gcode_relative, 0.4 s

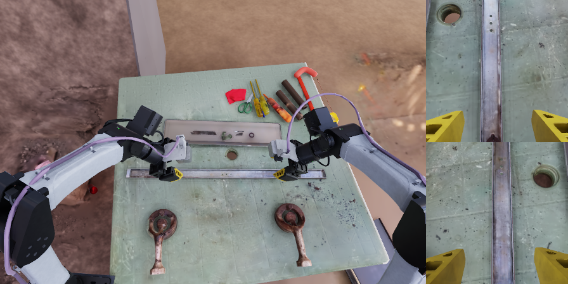R 372 -164 96, -5 63 -78, 100 8 -1, 56. L 350 136 100, 1 -62 -78, -100 -6 3, 55. Camera 70 32 804, 46 1 -89, 6 -100 2

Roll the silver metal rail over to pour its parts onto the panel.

M2
